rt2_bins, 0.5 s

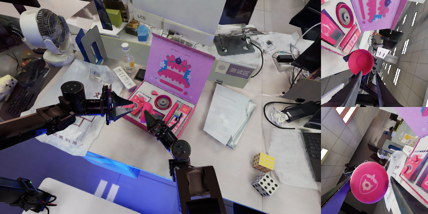R 397 -21 200, 51 82 24, 42 1 -91, 82. L 386 42 242, 47 -85 -25, 30 -11 95, 28. Camera 119 -162 756, 50 16 -85, 31 -95 0

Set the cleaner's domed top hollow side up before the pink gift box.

0 128 128 128 128 128 128 51 129 127 128 126 130 129 173
